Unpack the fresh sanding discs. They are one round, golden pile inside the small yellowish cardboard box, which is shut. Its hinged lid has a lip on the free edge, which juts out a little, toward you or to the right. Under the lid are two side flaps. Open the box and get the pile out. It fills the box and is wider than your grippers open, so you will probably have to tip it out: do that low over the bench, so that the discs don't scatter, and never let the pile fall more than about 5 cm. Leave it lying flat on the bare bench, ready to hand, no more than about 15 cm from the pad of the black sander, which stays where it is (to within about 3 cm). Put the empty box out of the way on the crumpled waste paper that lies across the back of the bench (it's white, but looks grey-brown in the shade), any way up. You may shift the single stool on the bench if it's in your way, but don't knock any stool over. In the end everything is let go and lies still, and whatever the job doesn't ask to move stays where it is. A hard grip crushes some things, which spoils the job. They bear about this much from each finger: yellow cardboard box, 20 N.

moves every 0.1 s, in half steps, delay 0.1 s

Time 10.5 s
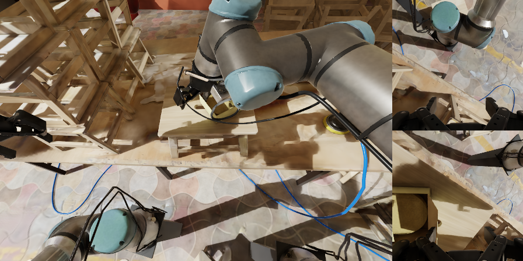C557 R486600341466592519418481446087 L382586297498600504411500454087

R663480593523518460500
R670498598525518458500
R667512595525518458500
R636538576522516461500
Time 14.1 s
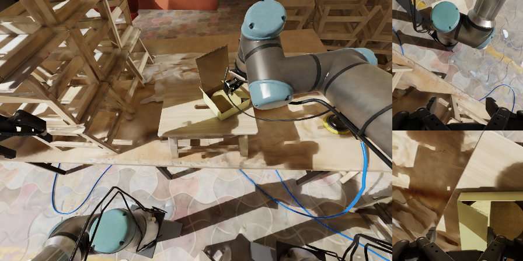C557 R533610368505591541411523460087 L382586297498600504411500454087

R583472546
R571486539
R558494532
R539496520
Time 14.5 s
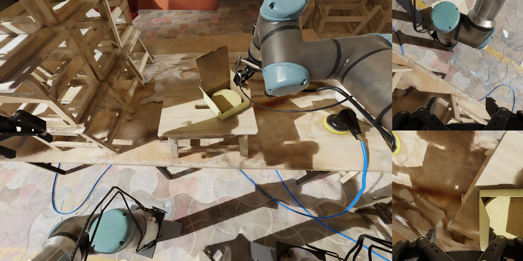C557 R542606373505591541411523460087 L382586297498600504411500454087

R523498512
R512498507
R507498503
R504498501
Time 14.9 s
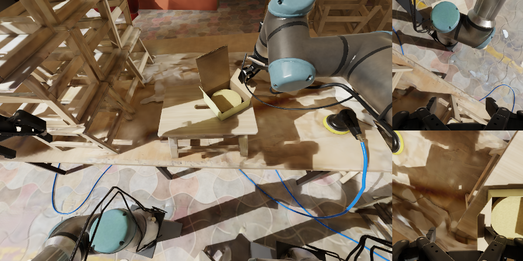C557 R545606374505591541411523460087 L382586297498600504411500454087

hold
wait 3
R500488500
R503476499
R505444493
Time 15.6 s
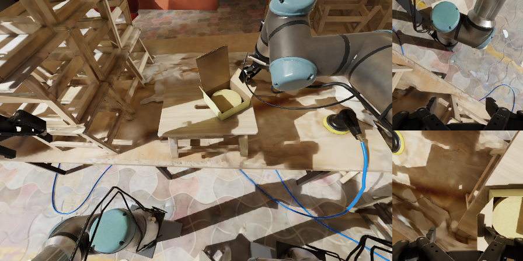C557 R546606375505591541411522460087 L382586297498600504411500454087

R507416488503502499500
R483402452513514494500
R457400420523526492500
R425414397537540489474
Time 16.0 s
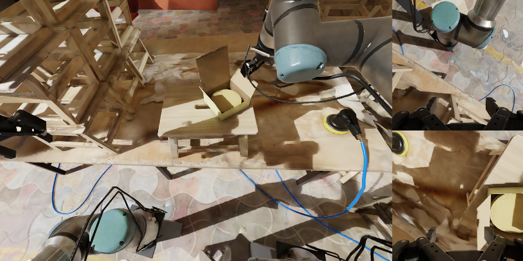C557 R546598373506590542410524462087 L382586297498600504411500454087

R403430386549552485474
R386448387558562484474
R374460389563568482490
R366468395568570482484
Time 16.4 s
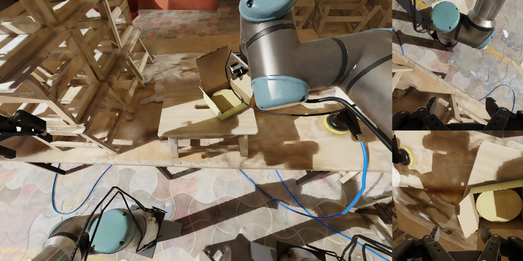C557 R535589360521581554407534485069 L382586297498600504411500454087

R362470397569572483500
R360476420569570483500
R360482440568568482500
R361490481561562481500
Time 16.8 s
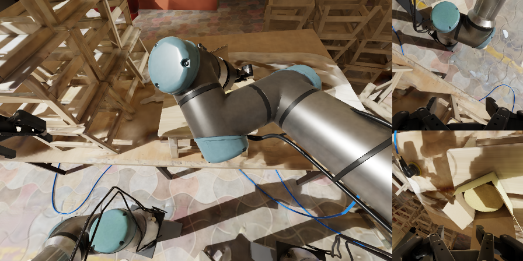C557 R519586349546563563412540524061 L382586297498600504411500454087

R361494513557556482500
R362502548553550485500
R363508574549546485500
R372512589547544484500
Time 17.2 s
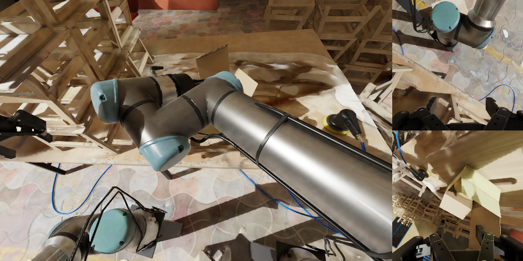C557 R503585349566544561425537554061 L382586297498600504411500454087

R382514597546544486500
R411512587542540487500
R439508577539536488500
R463506565532532489500
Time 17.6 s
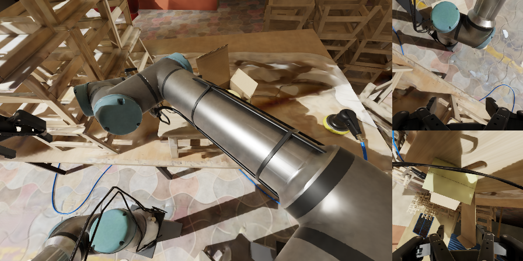C557 R490587360579529554438529573061 L382586297498600504411500454087

R480502555530528490500
R493502540522522494500
R499500530517516496500
R500500517510510497500
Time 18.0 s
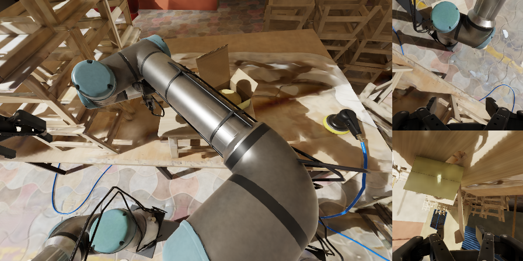C557 R486587367586520547449522583061 L382586297498600504411500454087

R500502511505506498500
R500502506
hold
hold
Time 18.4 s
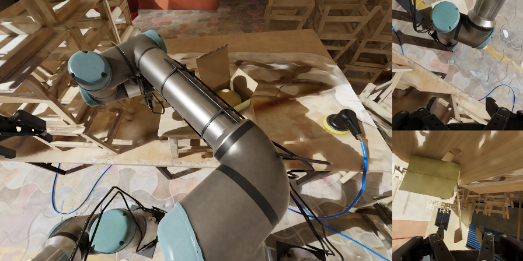C557 R486587368588517545452520586061 L382586297498600504411500454087

hold
hold
hold
hold
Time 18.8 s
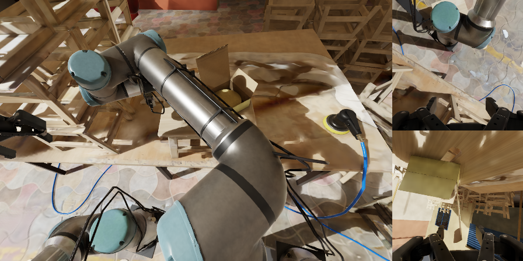C557 R486587369588517545452520586061 L382586297498600504411500454087

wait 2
R509500504
R518500509
R540500523496500499500
R559496535
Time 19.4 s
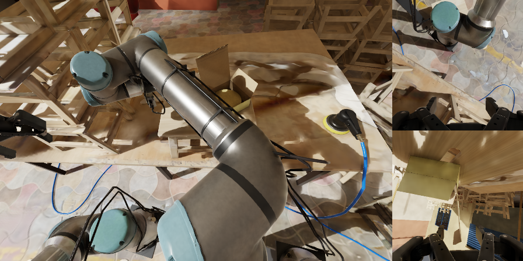C557 R487588369588517545452520586061 L382586297498600504411500454087

R568496540495498496460
R572496542497498497460
R565496537498498495460
R556494531
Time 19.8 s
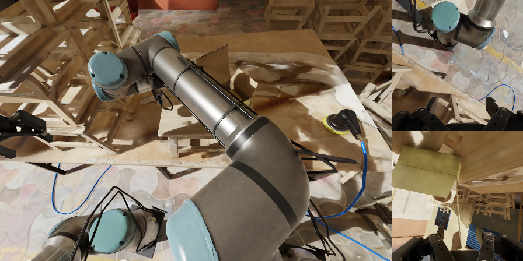C557 R494588374588517545452522585055 L382586297498600504411500454087

R550494526501500496460
R546494525501500496470
R541494521501500496484
R538494519501500496486
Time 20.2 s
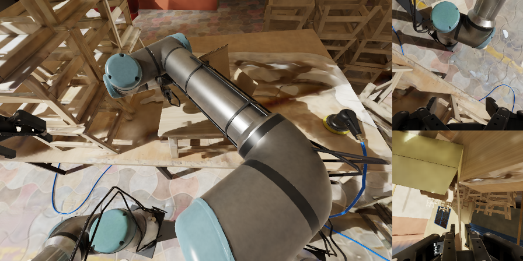C557 R500588377588515545452523585017 L382586297498600504411500454087

R529494514501498496492
R522494511
R515496506
R509496504
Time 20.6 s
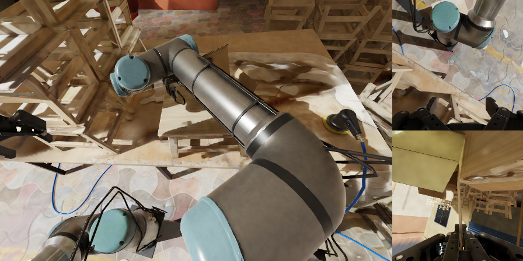C557 R504587379588514545452523585006 L382586297498600504411500454087

R506496502
R502496501
R502496501
R501496498
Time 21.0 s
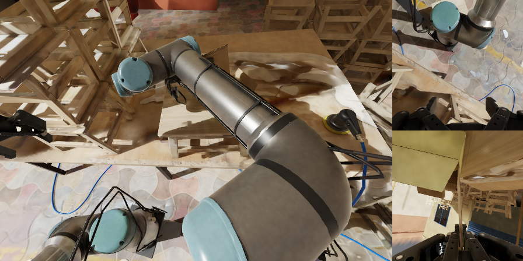C557 R505587380588514546452523585006 L382586297498600504411500454087

R501496498
hold
hold
hold
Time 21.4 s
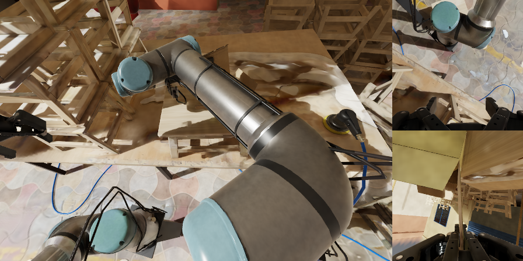C557 R505587380588514546452523585006 L382586297498600504411500454087

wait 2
R501494498504500501500
R502488494
R507470488511502504500
R509454482517502507500
R514438475520502510500
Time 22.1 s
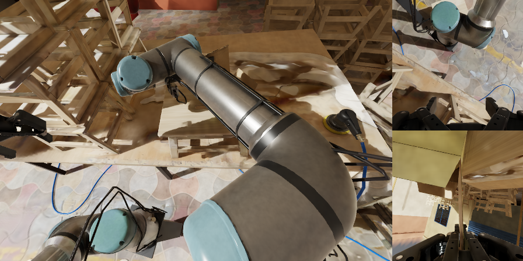C557 R505585379588513546452521585006 L382586297498600504411500454087

R516426472523500512500
R518420466525500512500
R519418462526500510500
R524416456521502506500
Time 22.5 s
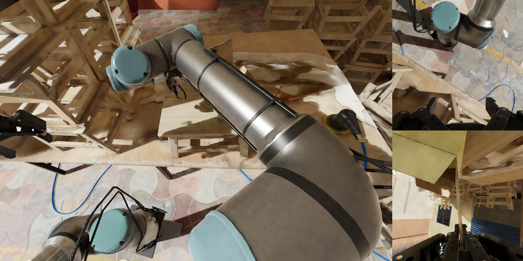C557 R507577376588513547452511587006 L382586297498600504411500454087

R527414448518502503500
R531412444514502501500
R533410438512504498500
R537414435510504497500
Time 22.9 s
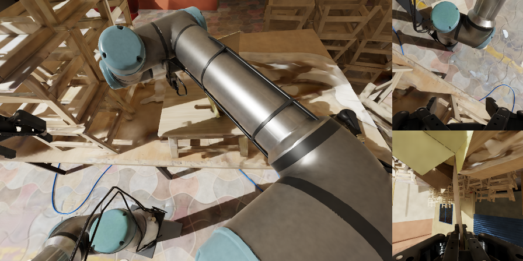C557 R510567370588511547453503588006 L382586297498600504411500454087

R538418431509504495500
R540424428509502493500
R543430425507502492500
R548440429505502493500
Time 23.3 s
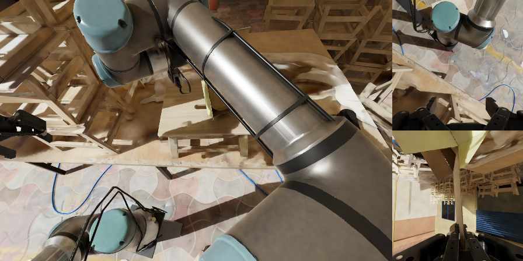C557 R515558362589507546454501589006 L382586297498600504411500454087

R552446435504502495500
R572458460505490493500
R592468485506478490500
R614480516510466487500
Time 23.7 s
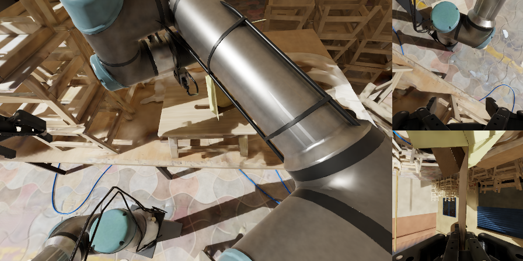C557 R521551354588504546454500589006 L382586297498600504411500454087

R630490537511458483500
R639496551509452488500
R642500559504450495500
R643502564500450500500
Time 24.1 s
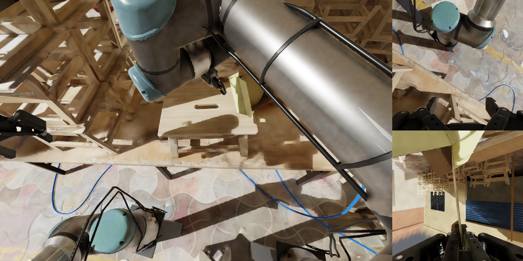C557 R536548358580496560440500580006 L382586297498600504411500454087

R644506564496450505500
R644508566493450506500
R644508564493450508500
R641512563493448506500
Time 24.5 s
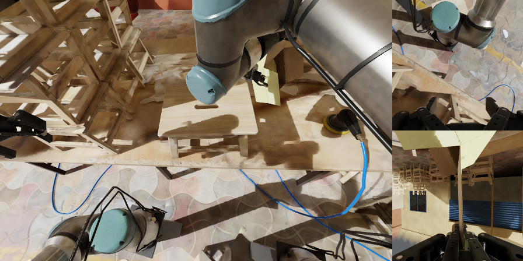C557 R554548366566497575425500566006 L382586297498600504411500454087

R635516561496448505500
R623532553497452501500
R610548548497456501500
R588576538498462499500
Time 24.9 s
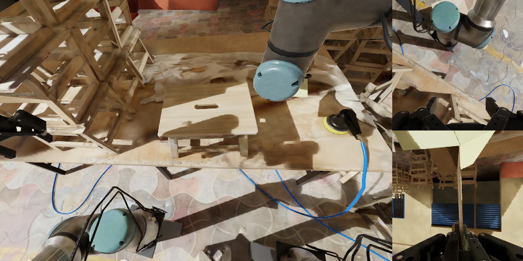C557 R570550374548500588412500548006 L382586297498600504411500454087

R572600531500468500500
R554626522500474500500
R539644516497478501500
R530658512497480501500
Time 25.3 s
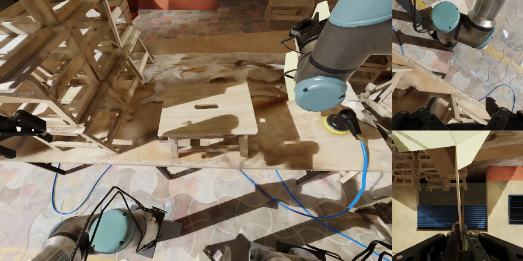C557 R579560378536501593407500536006 L382586297498600504411500454087

R524664510497480501500
R522668509497480501500
R520670508498480499500
R520668510498480499500
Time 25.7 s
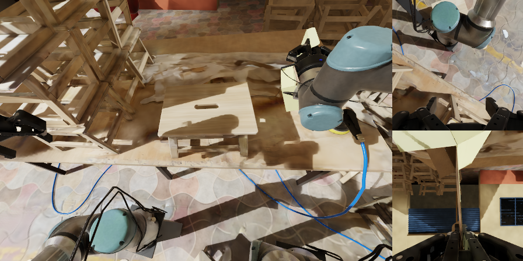C557 R583581379527502596404500527006 L382586297498600504411500454087

R520666510498480499500
R518650509498482499500
R517636507497484501500
R513614505499488502500
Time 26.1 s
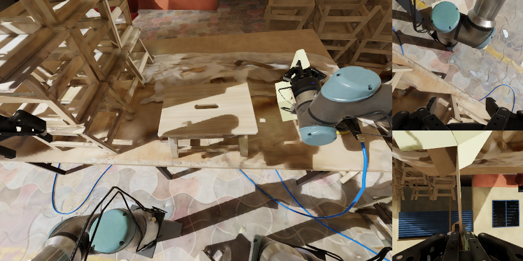C557 R585600381519503598402500519006 L382586297498600504411500454087

R511598504499490502500
R509574504500492500500
R507556503500494500500
R506536502
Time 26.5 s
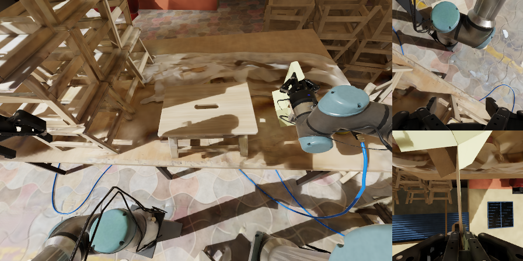C557 R586612381514503599401500514006 L382586297498600504411500454087

R504522501
R504512501
R502506501
R501504503
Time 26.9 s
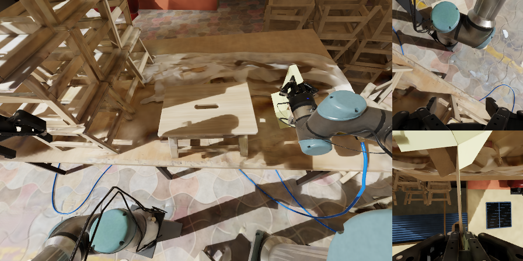C557 R587616381513503599401500513006 L382586297498600504411500454087

hold
hold
hold
hold
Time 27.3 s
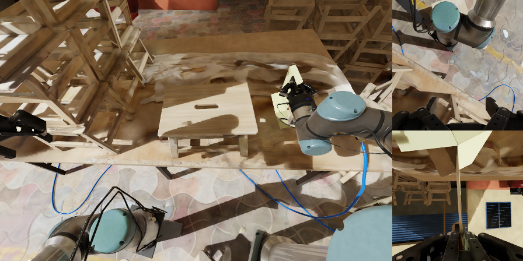C557 R587616381513504599401500513006 L382586297498600504411500454087

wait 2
R503502499499500502500
R507508499500500504500
R514522497502500512500
R523536496502500516500
R535546494503500529500
R546550493504500538500
R558546491507500552500
